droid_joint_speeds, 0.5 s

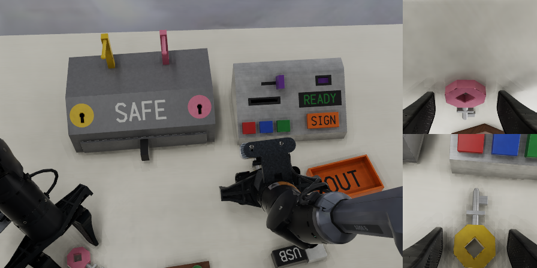R joints 36 116 -46 71 -26 -39, 355 -82 18, 68 5 -74, 8 -100 1, 57. L joints 1 109 -48 -25 57 -33, 226 230 19, -28 -38 -88, 82 -58 -1, 57. Camera -16 37 729, 55 -2 -84, -4 -100 0

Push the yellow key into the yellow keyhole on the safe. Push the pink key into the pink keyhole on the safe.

[0.00, 0.00, 0.00, 0.01, 0.01, -0.02, 0.44, 0.00, 0.00, 0.00, 0.00, 0.00, 0.00, 0.44]
